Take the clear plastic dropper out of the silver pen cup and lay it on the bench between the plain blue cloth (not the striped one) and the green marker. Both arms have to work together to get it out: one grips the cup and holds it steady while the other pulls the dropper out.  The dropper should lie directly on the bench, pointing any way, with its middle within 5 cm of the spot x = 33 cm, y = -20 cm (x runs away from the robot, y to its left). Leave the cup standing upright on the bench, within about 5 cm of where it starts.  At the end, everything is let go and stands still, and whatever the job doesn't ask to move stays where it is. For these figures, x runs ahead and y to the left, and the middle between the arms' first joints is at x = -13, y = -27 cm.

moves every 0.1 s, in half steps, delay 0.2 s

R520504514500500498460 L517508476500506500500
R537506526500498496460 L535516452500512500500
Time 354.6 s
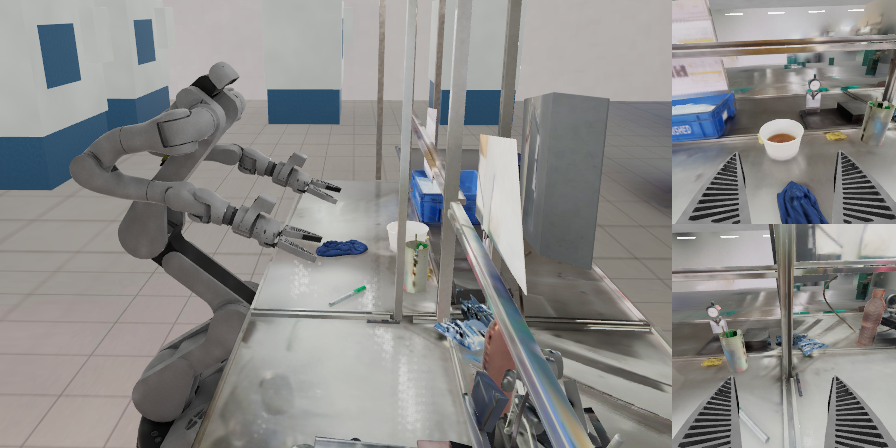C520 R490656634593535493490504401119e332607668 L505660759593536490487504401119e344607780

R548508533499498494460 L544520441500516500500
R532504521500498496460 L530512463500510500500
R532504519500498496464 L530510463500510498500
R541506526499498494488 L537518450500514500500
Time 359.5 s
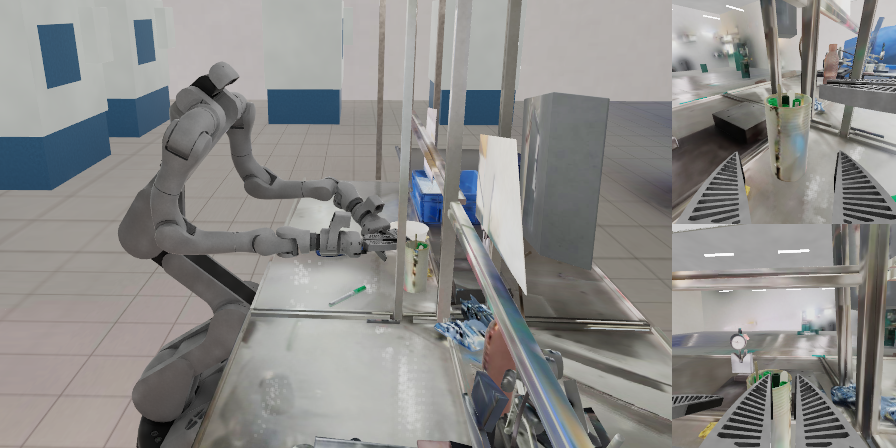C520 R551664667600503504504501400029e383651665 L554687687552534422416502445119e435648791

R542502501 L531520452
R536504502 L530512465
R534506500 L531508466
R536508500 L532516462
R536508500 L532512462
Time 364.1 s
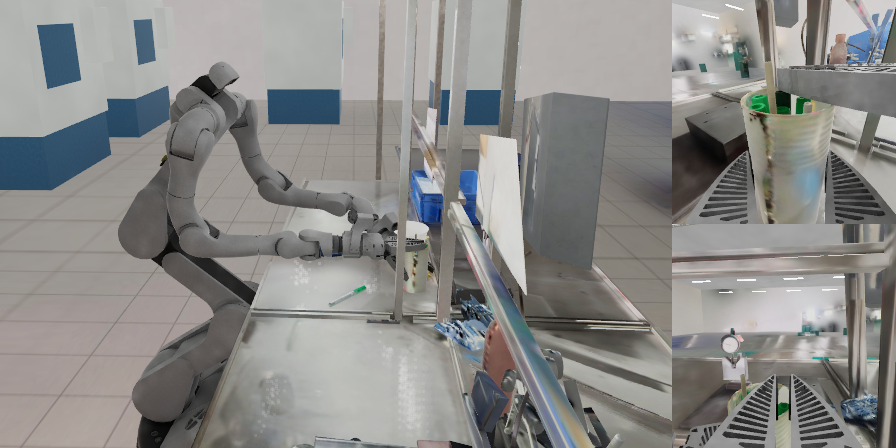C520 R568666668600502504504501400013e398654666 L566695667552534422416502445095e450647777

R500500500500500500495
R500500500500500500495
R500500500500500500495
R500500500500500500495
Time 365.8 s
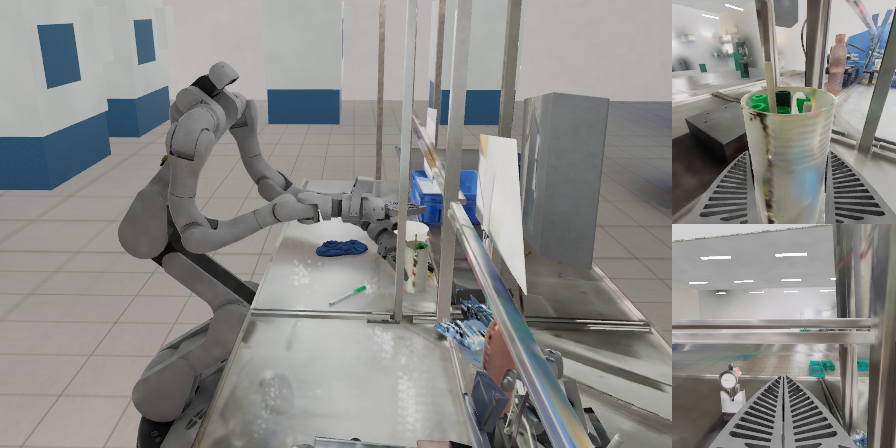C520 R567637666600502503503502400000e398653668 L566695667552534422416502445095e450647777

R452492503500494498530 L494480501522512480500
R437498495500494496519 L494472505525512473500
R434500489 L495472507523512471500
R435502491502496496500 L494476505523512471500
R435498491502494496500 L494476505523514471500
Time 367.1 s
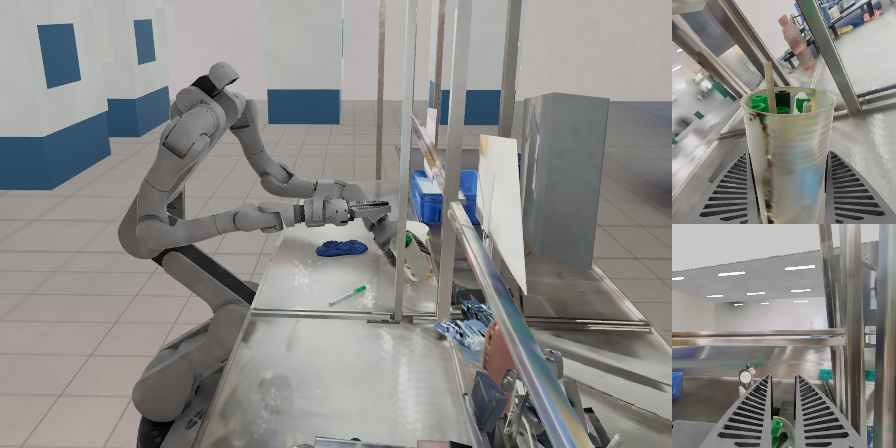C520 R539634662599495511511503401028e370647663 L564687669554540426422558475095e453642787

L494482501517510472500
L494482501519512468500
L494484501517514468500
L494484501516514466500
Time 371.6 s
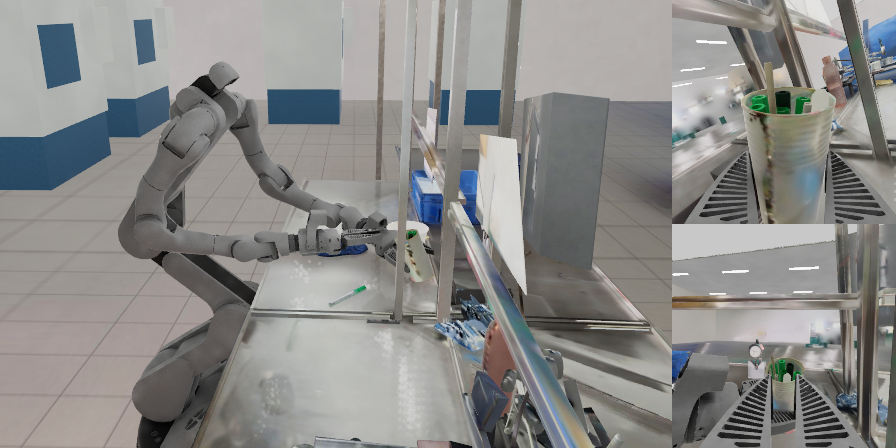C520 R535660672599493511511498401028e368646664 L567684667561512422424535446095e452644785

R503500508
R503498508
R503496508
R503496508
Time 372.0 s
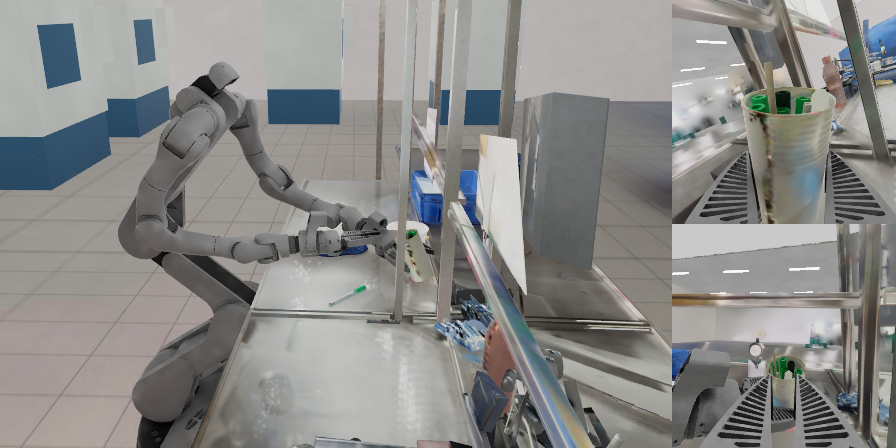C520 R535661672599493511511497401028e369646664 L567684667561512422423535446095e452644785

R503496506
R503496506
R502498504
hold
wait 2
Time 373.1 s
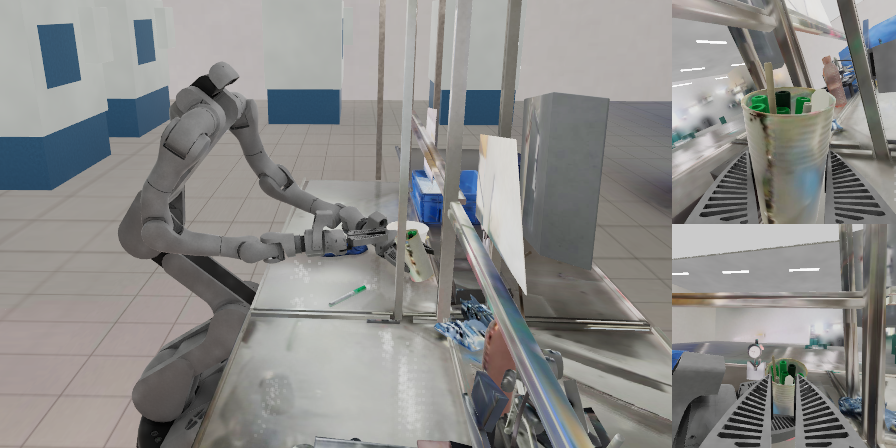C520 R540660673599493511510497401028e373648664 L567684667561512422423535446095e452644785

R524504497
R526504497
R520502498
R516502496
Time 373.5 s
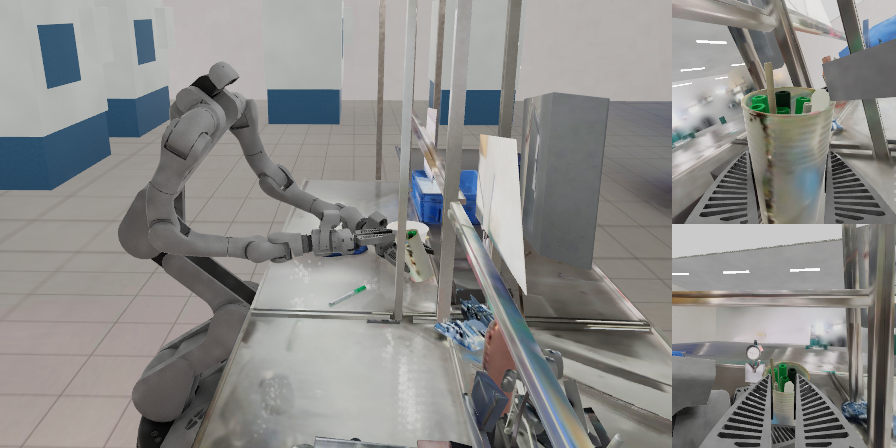C520 R545660673599493511511497401028e377650665 L567684667561512422423535446095e452644785

R514504496
R514504496
R512504497
R512504497
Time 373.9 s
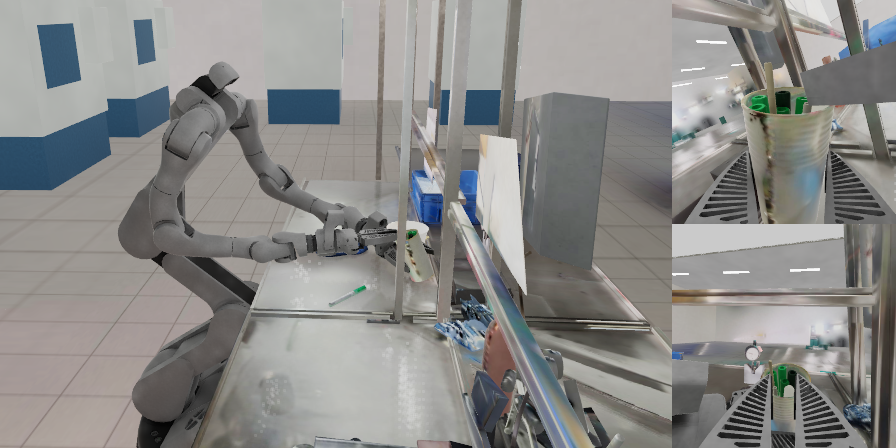C520 R548660674599492511511497401028e381651665 L567684667561512422423535446095e452644785

R510504495
R506504495
R504504496
R502504496
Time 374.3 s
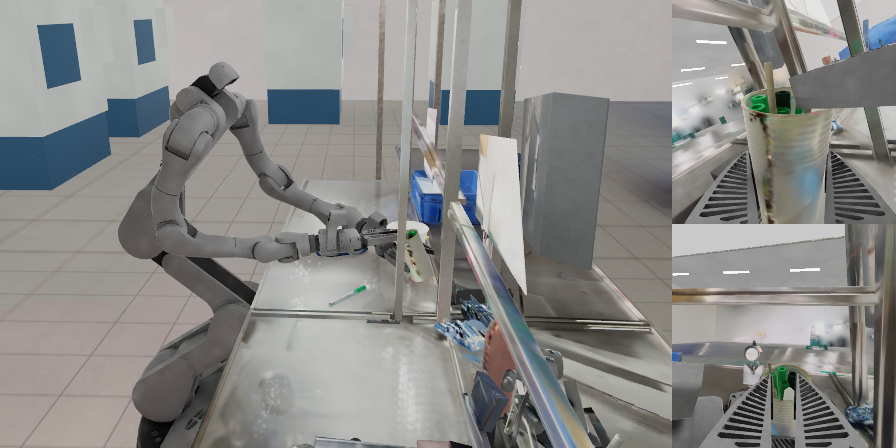C520 R550660674599492511511497401028e382651665 L567684667561512422423535446095e452644785

R501504494
R501504494
R500504496
R499502494
R500502496
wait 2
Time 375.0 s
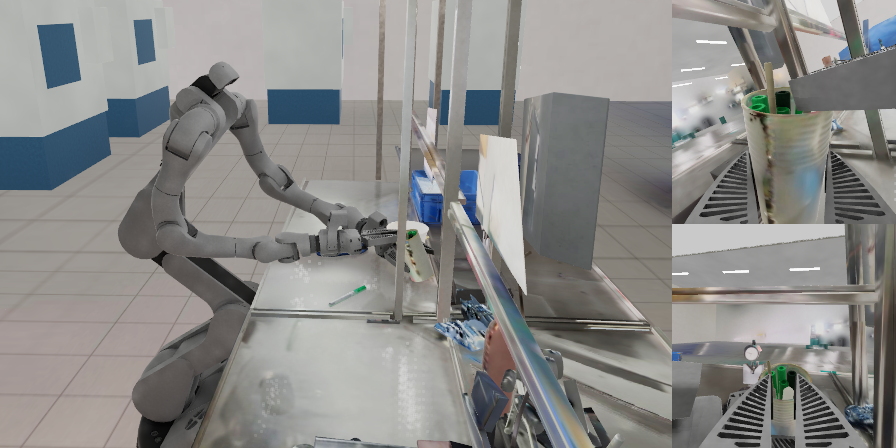C520 R550660673599493511511497401028e382651665 L567684667561512422423535446095e452644785

hold
R500502496500500500496
R497502492
R497502492
R498504496
R500504498
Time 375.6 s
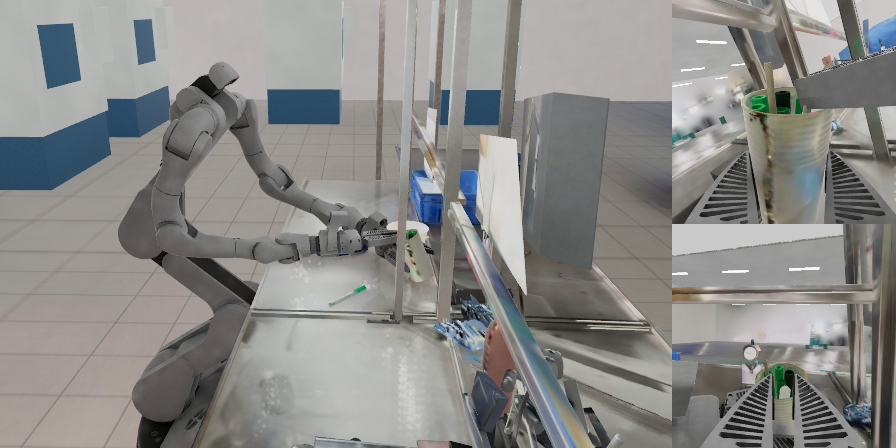C520 R550660672599493511511497401025e382651665 L567684667561512422423535446095e452644785

hold
hold
hold
hold
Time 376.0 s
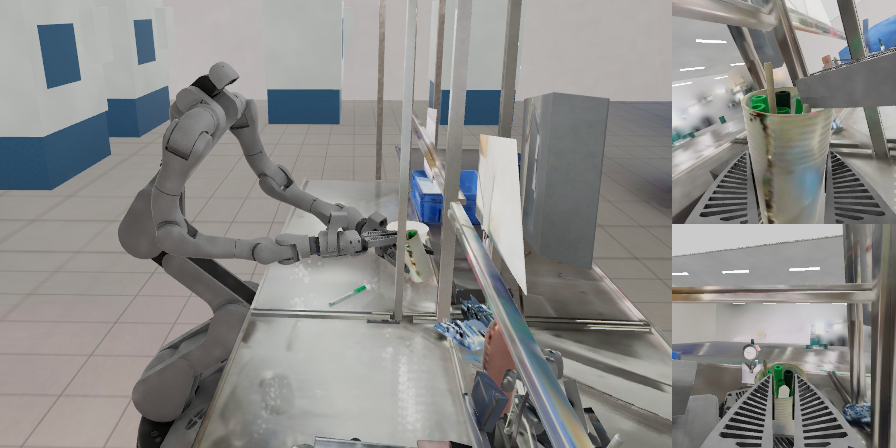C520 R550661672599493511511497401025e382652664 L567684667561512422423535446095e452644785

R500502498500500500495
R500502498500500500495
R500500500500500500492
R500500502500500500492
R500500502500500500493
R500500502500500500495
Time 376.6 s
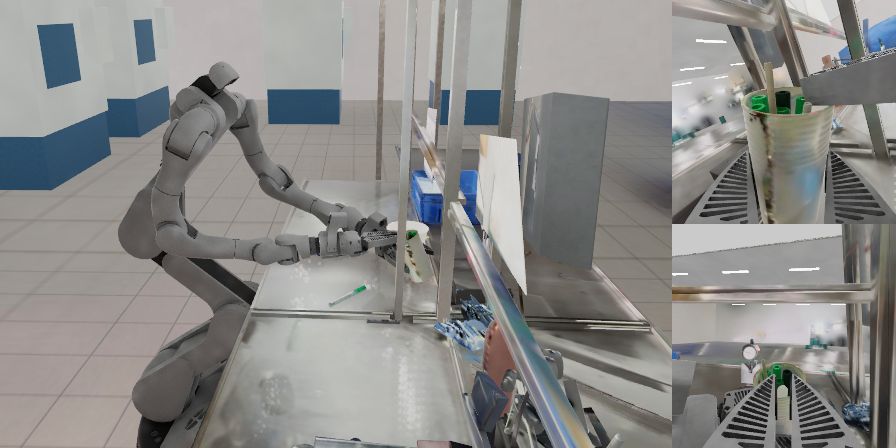C520 R550661672599493511511497401015e382652664 L567684667561512422423535446095e452644785

R500500502500500500495
R500500502500500500495
R500500502500500500495
R500500502500500500495
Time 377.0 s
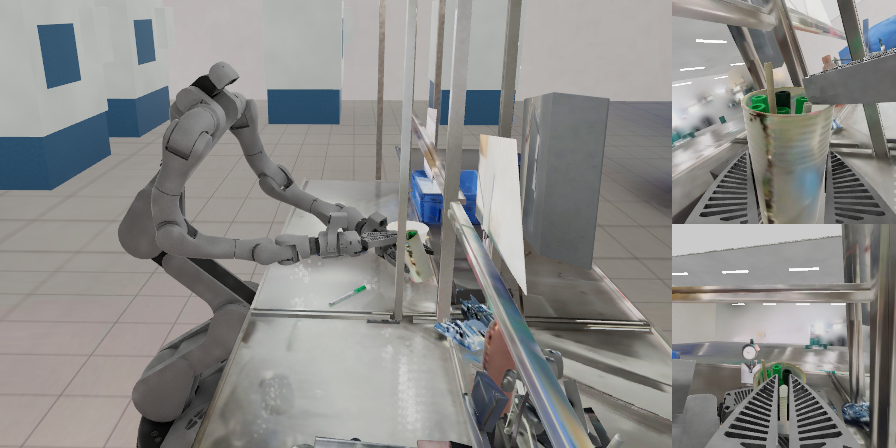C520 R550661672599493511511497401010e382652664 L567684667561512422423535446095e452644785

R486466502500500500506
R474430503
R464416506
R462418504
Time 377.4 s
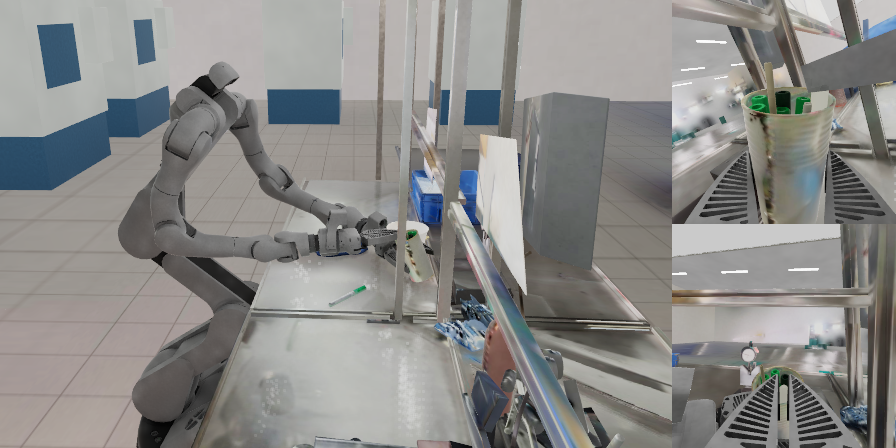C520 R549656671599492510510497401010e381651664 L567684667561512422423535446095e452644785

R462418504
R462418504
R464418504
R464418504
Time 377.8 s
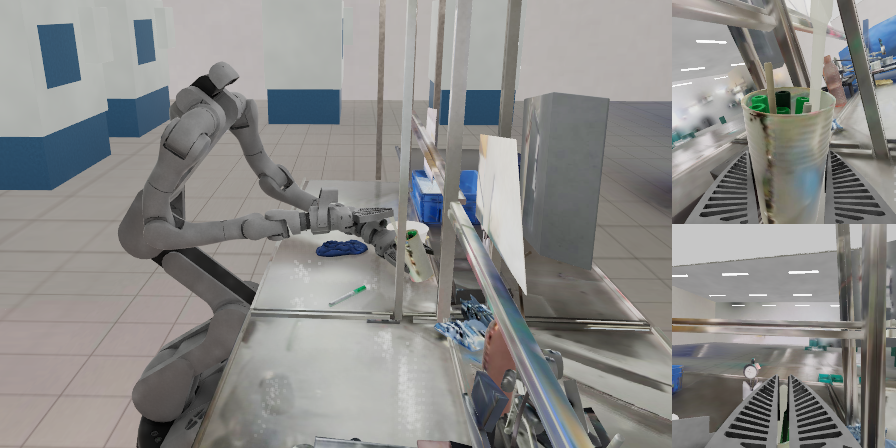C520 R542639671599492510510497401011e373648666 L567684667561512422423535446095e452644785

R464416504
R464416502
R478450500
R490484501
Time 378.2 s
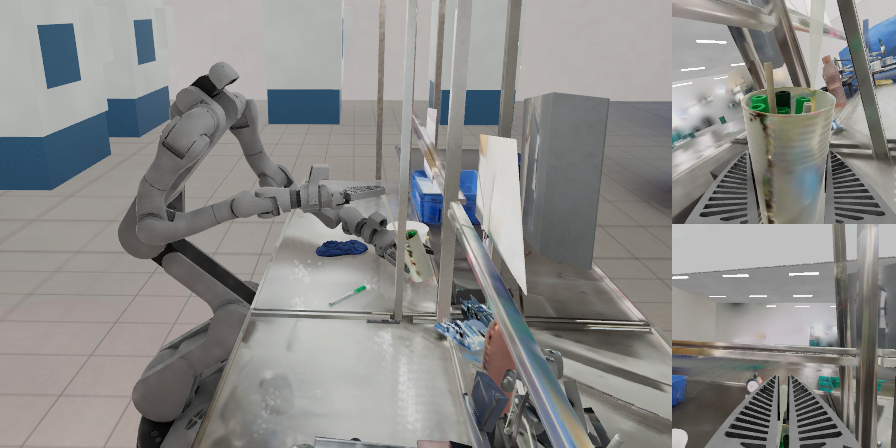C520 R536622672599492511510497401011e367645667 L567684667561512422423535446095e452644785

R496500504
R498500504
hold
hold
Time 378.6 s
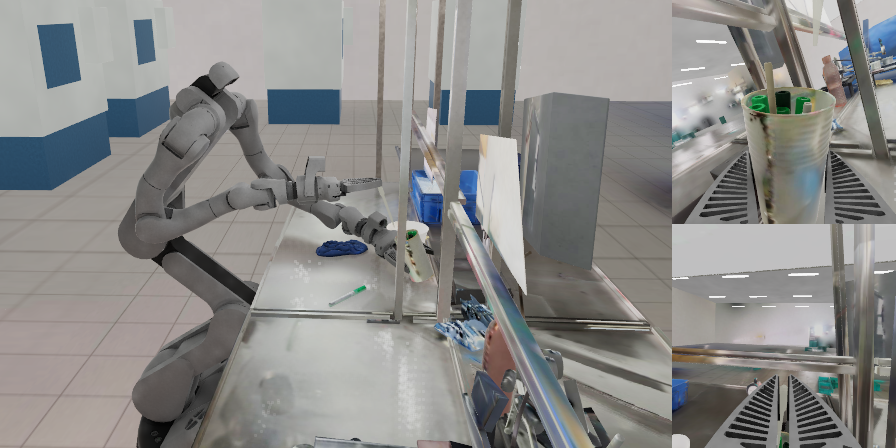C520 R534618672599493511510497401011e366644668 L567684667561512422423535446095e452644785

L500514500500500516500
L502528500499500530500
L500536500502500534500
L500532500501500530500
L500524500501500524500
L498520498500500518500
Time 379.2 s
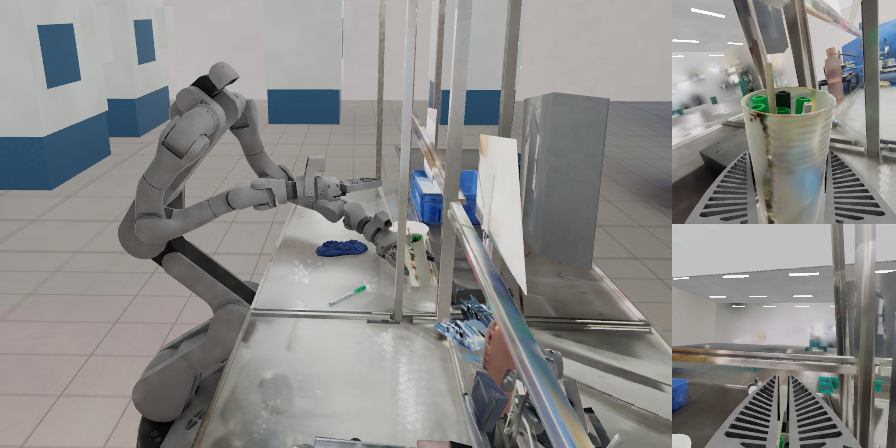C520 R534618672599493511511497401011e366644668 L567690668557524422418517445095e453643785

L498516498500500514500
L498514498499500512500
L500512498499502512500
L500512498499502512500
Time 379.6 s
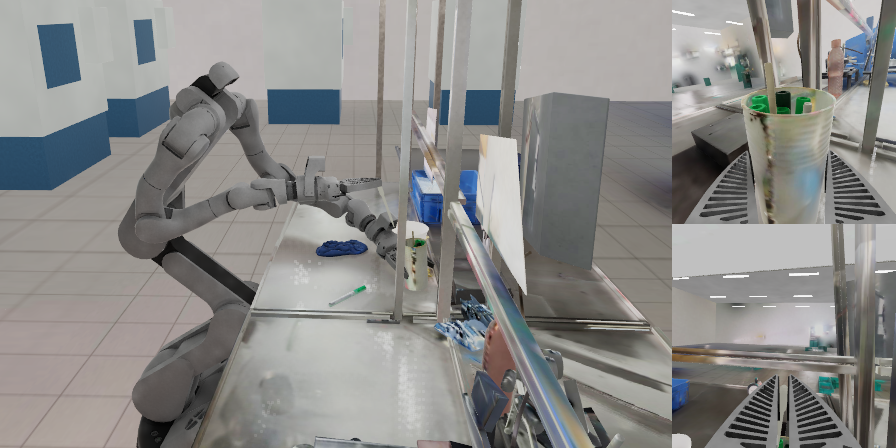C520 R534618672599493511511497401011e366644668 L567693668555530422417508445095e454642785

L500512502501500512500
L498512500501500508500
L498504498
hold
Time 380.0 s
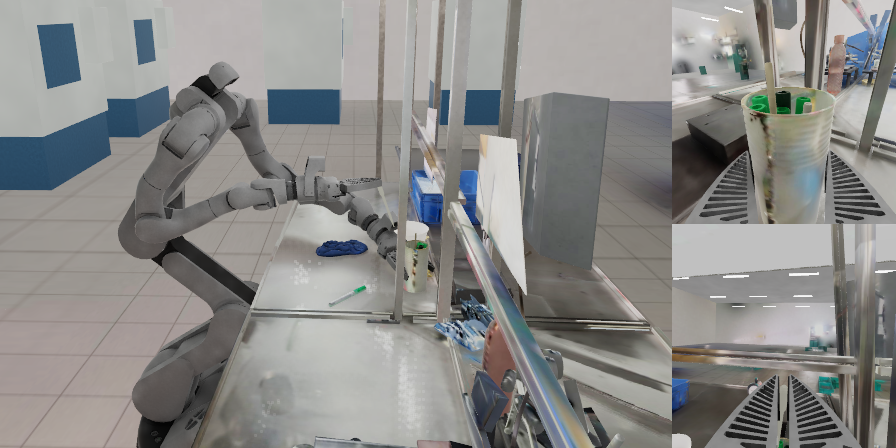C520 R534618672599493511511497401011e366644668 L566695668552534421416503446095e455642784

hold
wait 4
R492498501514492502500 L500502500500500502526
R484498502529486505500 L500502500500500502526
R485504494529488505500 L487492526500500500516
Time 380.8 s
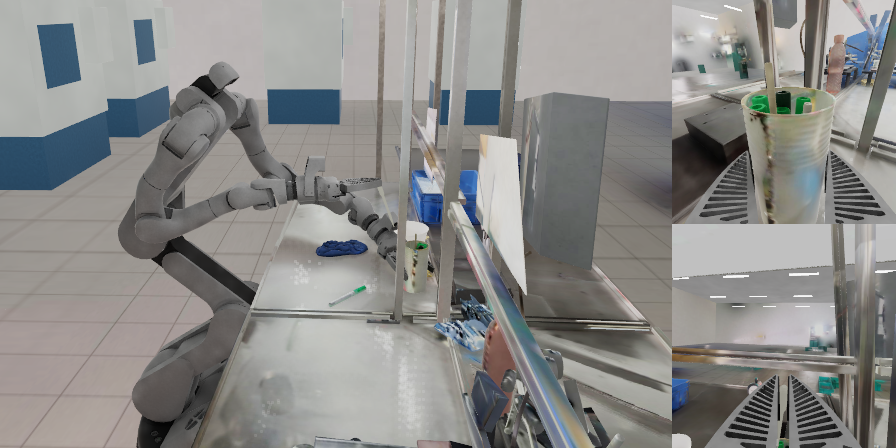C520 R533618673599493512512500401010e366644668 L566695667551534421416502446100e455642785

R489510495523490506500 L471482549
R493510495521492506500 L461486563
R495506494515494504500 L467496546
R497512494515494506500e505504493 L471496547
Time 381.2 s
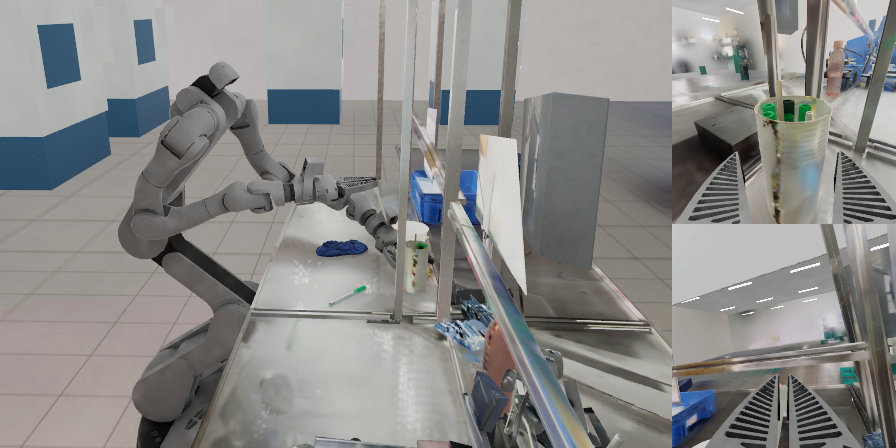C520 R531618673598493520521518404010e365643671 L564691673552533421416502446119e452642789

R496516496519492508500e507508489 L472488557502498502500
R498518498519492508500 L469488568
R500510498512494503500 L471498547
R502514496513494505500 L475498547502498502500
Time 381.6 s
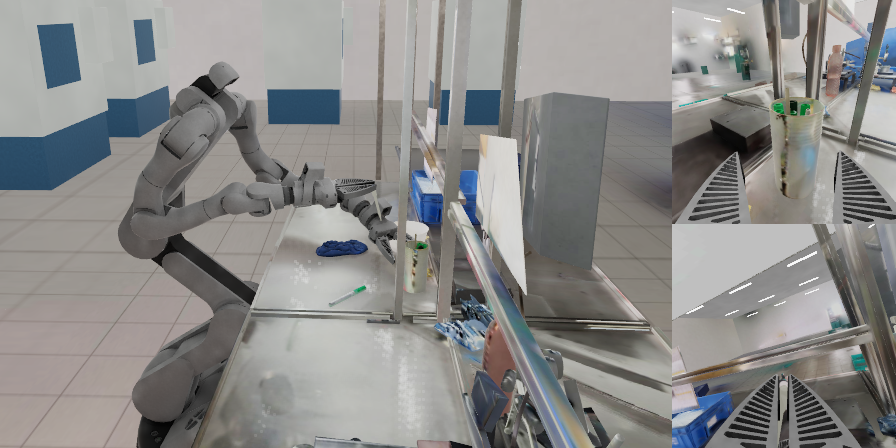C520 R530621673597495525525532409010e366643671 L559687684553533422417502445119e445640798

R502520496519492508500 L476488559
R502524498521490510500e517514486 L473486567502496502500
R502516498513494507500e510514477 L477498543
R504524498511494509500 L478500543
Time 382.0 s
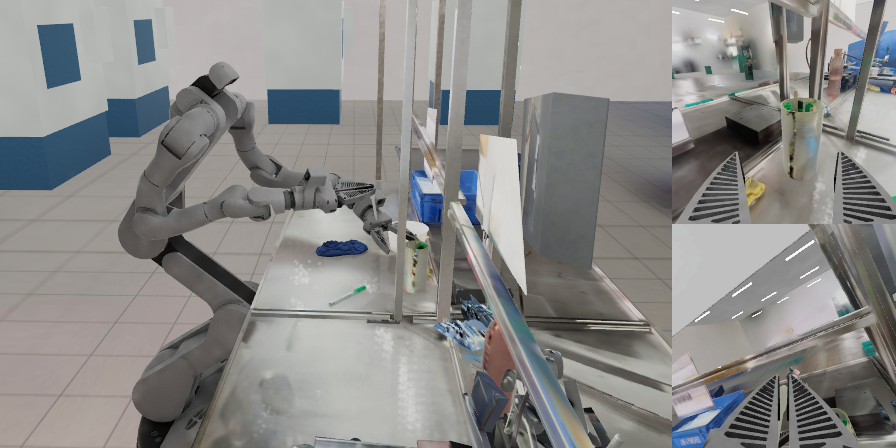C520 R529624674595496531529544415010e369644672 L556683695554533423418502443119e438638805

R504532498517492512500 L482488560500498502500
R504534500519492512500 L481486564500496500500
R506536501520492514500e524516483 L478490561
R506544501520490518500e530520477 L479486563502498502500
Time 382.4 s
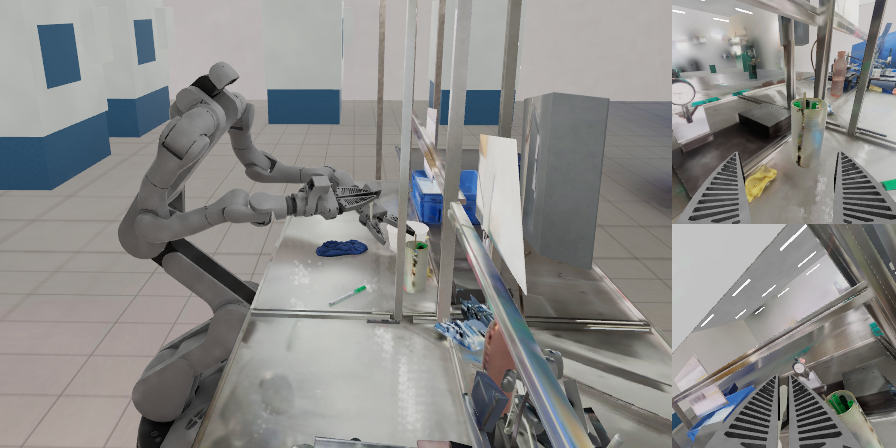C520 R529630674593500536530555422010e372646670 L553680706556534424419502441119e431634811

R506542499516492516500 L484486554
R508544503518492518500 L482490552502498502500
R510554503520492522500 L485488562500496502500
R510540501514494517500e530514481 L485494544
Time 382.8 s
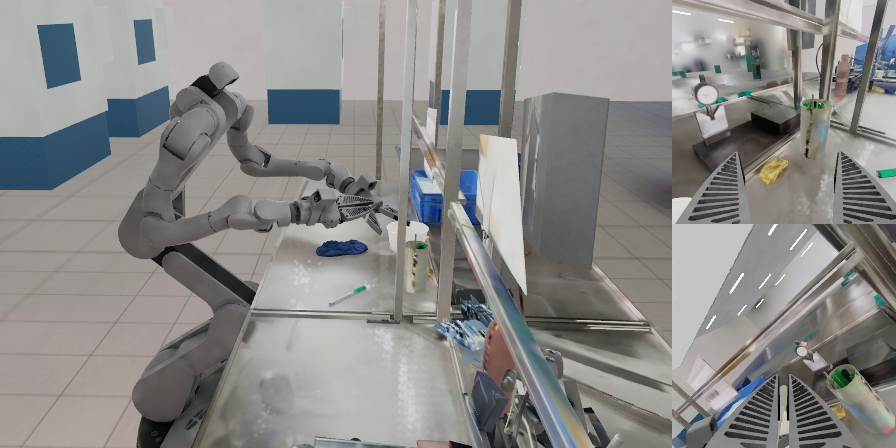C520 R530640676590506544527571435010e379649667 L551674720558534426421502439119e424630817

R510544503514494519500e531516474 L487492544502498502500
R510564503517492524500 L490480555502496500500
R510546501512496519500 L490490537
R512542503510496519500 L489496531
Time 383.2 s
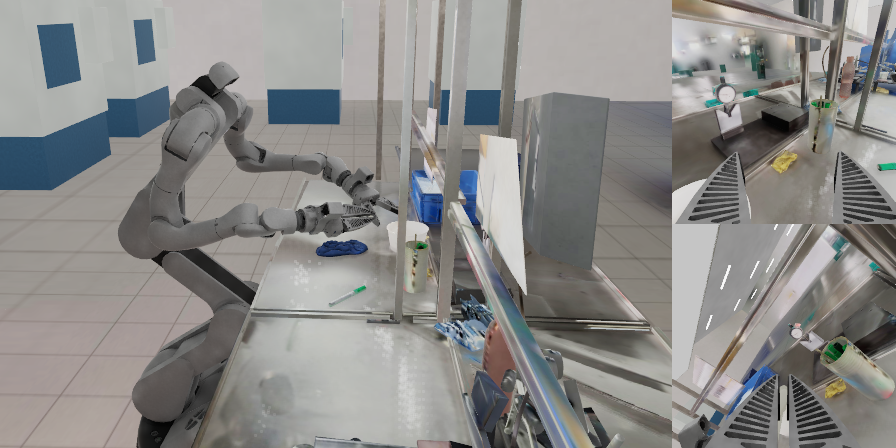C520 R531649677586513549520580444010e385652666 L550671730560534428422502437119e419627819

R511556507515496525500e540512476 L493486543500498500500
R511544505510496519500e522512463 L496492537
R510552503506496521500 L493494529
R513558511509496527500 L496486537500498502500
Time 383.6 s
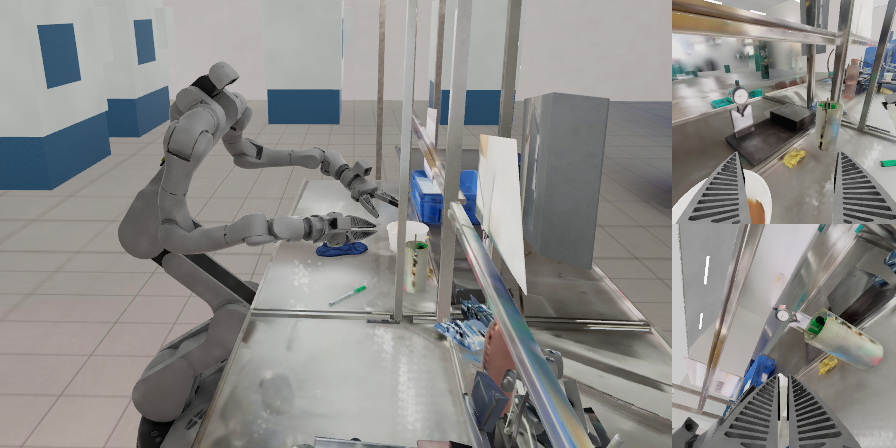C520 R532662679581522554507588453010e394654664 L549668739561534429424502435119e415623822

R513544507508498521500e532506482 L497490530
R515542508508500521500e521506474 L495496527
R513566507505500530500 L497492530500498502500
R513548507504500522500 L499496526
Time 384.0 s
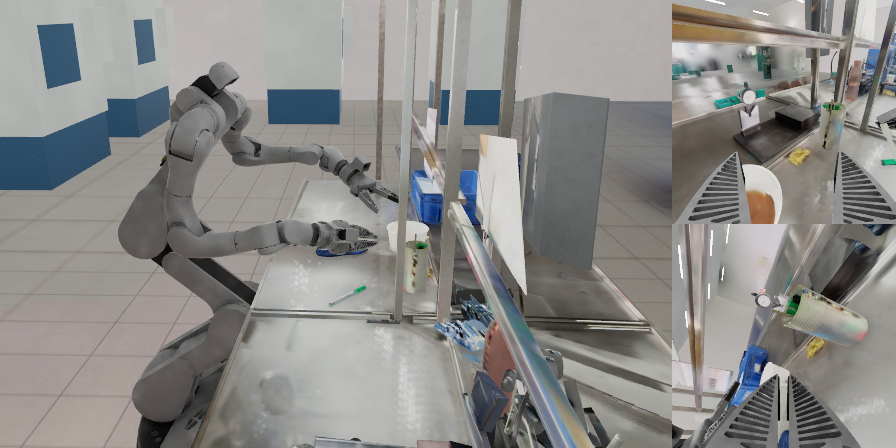C520 R534671682576531558495591458010e400655662 L549665745562534429424502434119e413622823

R512542515504500522500e522504478 L496498521
R510558519505500530500e521504468 L499492524500498500500
R510554501501502524500 L498496520
R512546503498504522500 L498498514
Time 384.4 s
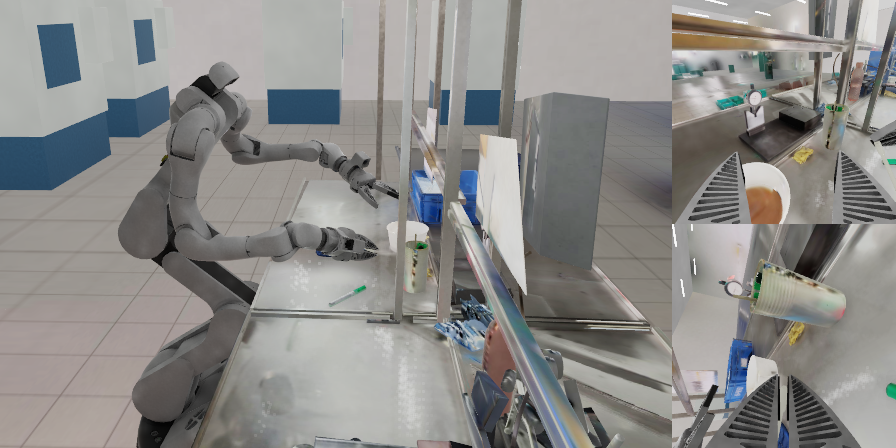C520 R535685686567545560475589461010e406655659 L550662751563534430426502433119e412620824

R511546513499504524500 L500496514500498502500
R512538515500504522500e522502478 L500494514
R511518507502502514500e508504465 L497500506
R509524491497504512500 L498500502
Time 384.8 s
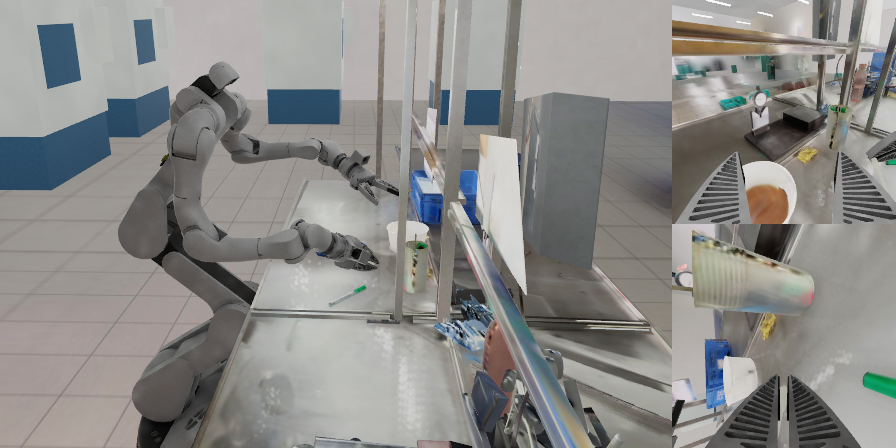C520 R536694690559555559461584462010e410655658 L550661754564534431427502432119e411619824

R508524499497504512500 L498500502
R507520507499502512500 L498500504
R509514505501502510500e507502473 L498502504
R508510503501502508500e500504464
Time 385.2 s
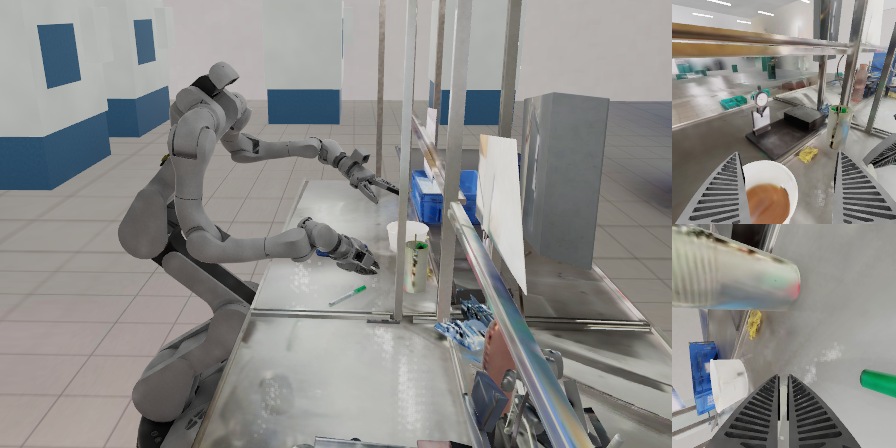C520 R536699690556561557454579460010e411656655 L550660754564534431426502432119e411619824

R507512489497504506500 L498502502
R508508495496504504500 L498502502
R506506499498502504500e501500476 L498502504
R506506499500502504500e502502466
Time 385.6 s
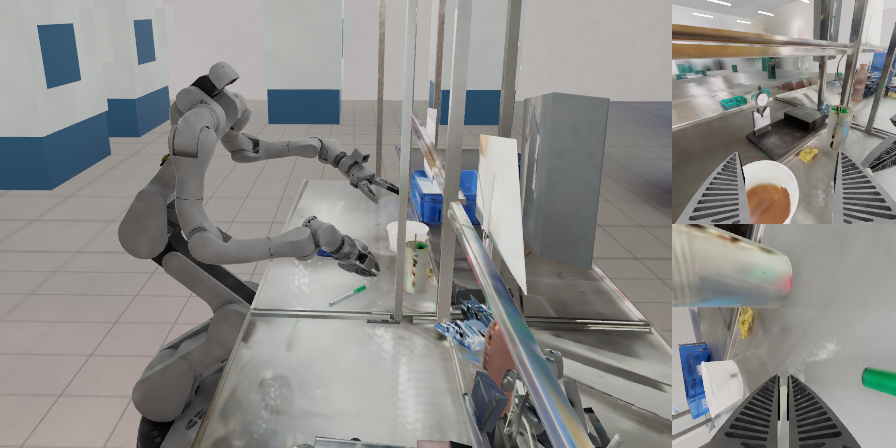C520 R536702691553564556449577461010e412656651 L550660755564534431426502432119e411619824

R507510491499502506500 L500500502
R508506495
R508498495e502500480
R506498495e496500480
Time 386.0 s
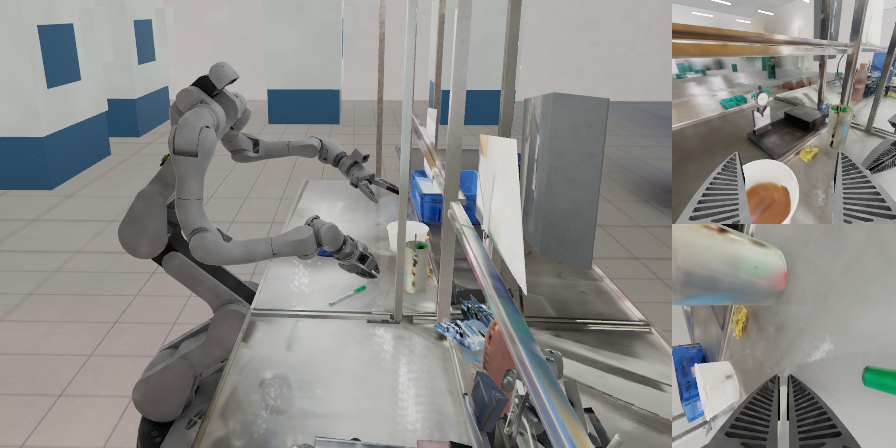C520 R536704692551566556447575460010e412656648 L550660755564534431426502432119e411619825

R507498491
R506496495
R506494497
R504496498
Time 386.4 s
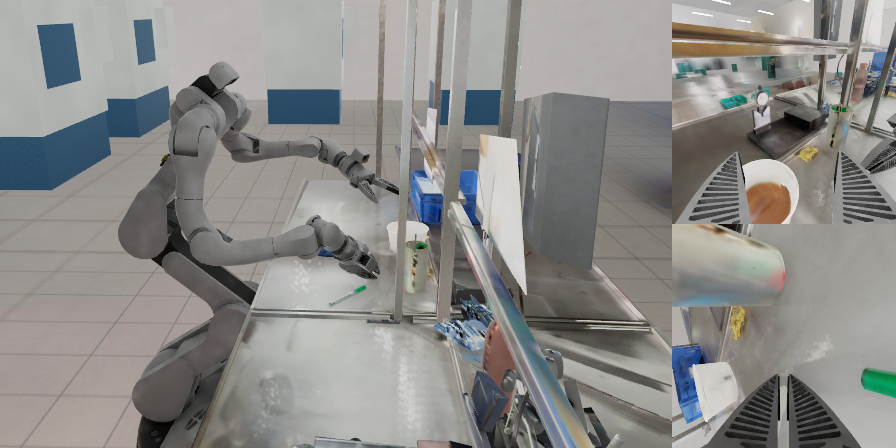C520 R537704692550566556446574460010e413656646 L549660755564534431426502432119e411619825

R504498498
hold
hold
hold
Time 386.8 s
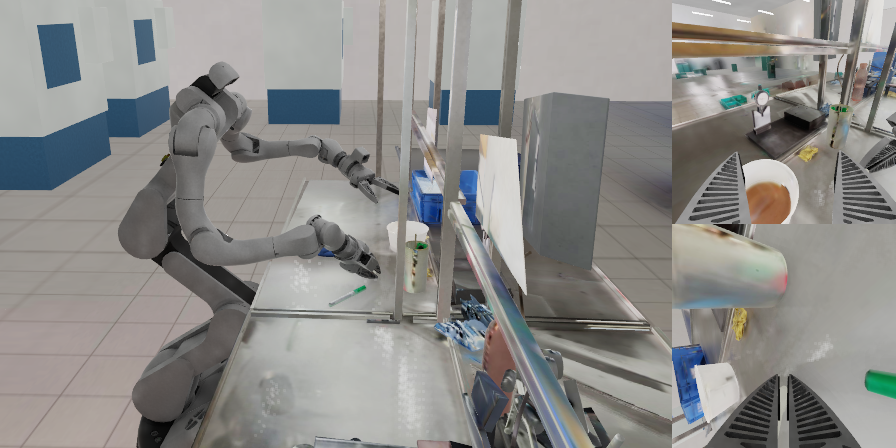C520 R537704692551566556446575461010e413656646 L549660755564534431426502432119e411619825

hold
R498500500500500500514
R498500500500500500512
R500500500500500500508
hold
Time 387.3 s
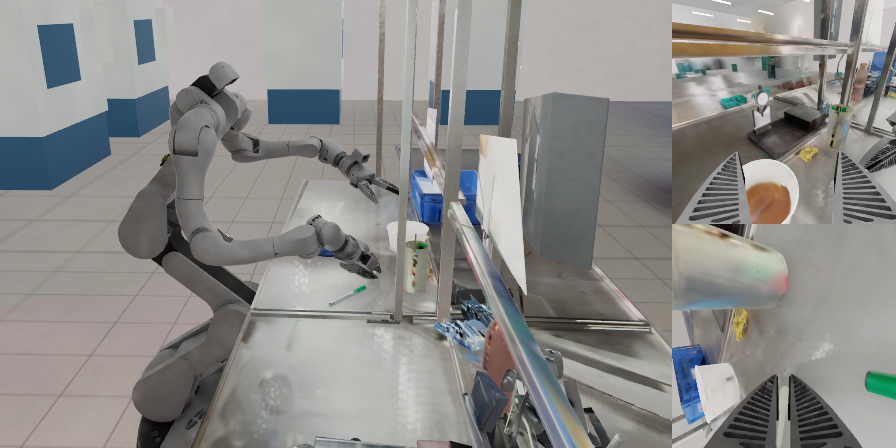C520 R537704692551566556446575461017e413656645 L549660755564534431426502432119e411619825

hold
hold
R495460487
R489418473
R490400461e488478356
